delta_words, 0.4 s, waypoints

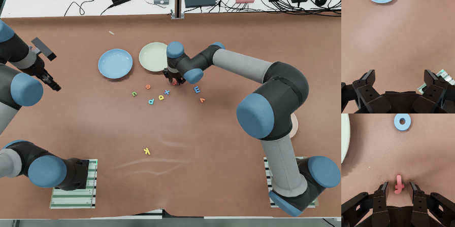R 7 1022 550, 0 100 0, 91 0 -41, 37. L -486 714 388, -2 100 0, 73 2 -68, 85. Camera 1046, -2 94 33, 100 2 0

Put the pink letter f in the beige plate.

R up 1 close 37 L right 0
